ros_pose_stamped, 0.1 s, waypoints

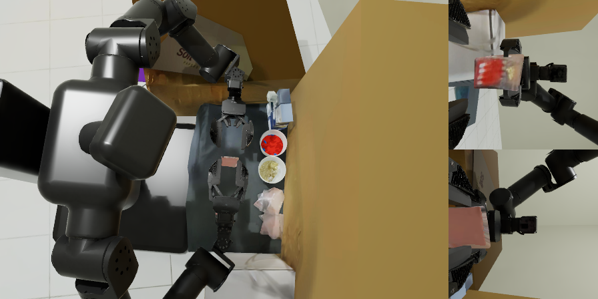R 264 47 324, 1 100 -1, 100 -1 -1, 49. L 266 100 284, -1 -100 1, -100 1 0, 68. Camera 263 -139 1436, -2 20 -98, 100 7 0
right_pose: {position: {x: 0.2643, y: 0.0475, z: 0.3242}, orientation: {x: -0.506, y: -0.498, z: -0.497, w: 0.499}}
right_gripper: {position: 0.0493}
left_pose: {position: {x: 0.2662, y: 0.0999, z: 0.2836}, orientation: {x: 0.497, y: -0.500, z: 0.500, w: 0.503}}
left_gripper: {position: 0.0680}

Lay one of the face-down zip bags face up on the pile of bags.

right_pose: {position: {x: 0.2645, y: 0.0495, z: 0.3245}, orientation: {x: -0.504, y: -0.501, z: -0.498, w: 0.497}}
right_gripper: {position: 0.0456}
left_pose: {position: {x: 0.2653, y: 0.0537, z: 0.2814}, orientation: {x: 0.499, y: -0.501, z: 0.500, w: 0.501}}
left_gripper: {position: 0.0683}
